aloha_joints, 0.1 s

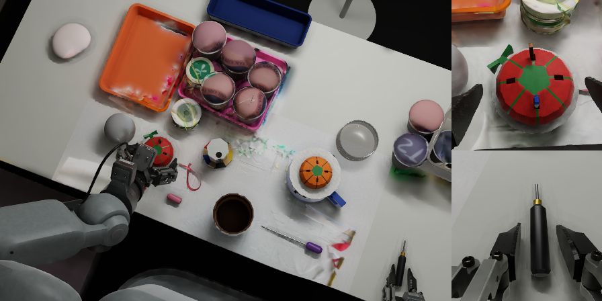R joints -97 69 32 72 17 19 -14, 273 -335 14, 81 12 -58, 15 -99 0, 37. L joints 68 -38 27 -93 -62 -5 -33, 323 282 36, 61 0 -79, 0 -100 0, 93. Camera 141 41 1317, 19 7 -98, 36 -93 0
[1.189, -0.661, 0.473, -1.627, -1.087, -0.086, -0.581, 0.93, -1.685, 1.209, 0.555, 1.253, 0.303, 0.336, -0.250, 0.37]

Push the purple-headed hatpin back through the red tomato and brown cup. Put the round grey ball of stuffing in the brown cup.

[1.189, -0.661, 0.474, -1.628, -1.088, -0.086, -0.582, 0.93, -1.711, 1.198, 0.561, 1.283, 0.306, 0.333, -0.259, 0.37]
